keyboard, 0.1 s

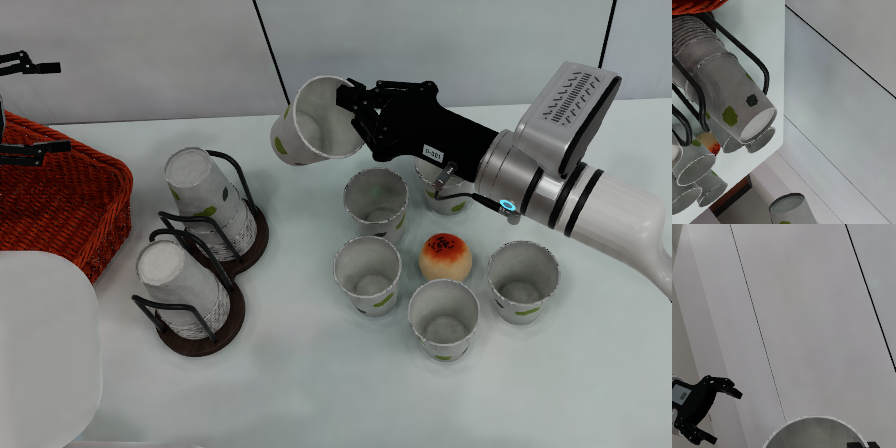R -67 526 420, -83 -4 55, 53 24 81, 3. L -332 499 416, 91 34 25, 5 -67 74, 62. Camera 806, -13 87 48, 99 15 0

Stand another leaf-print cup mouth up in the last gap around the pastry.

R> d6 f2 w1 l1 x3 L> a1
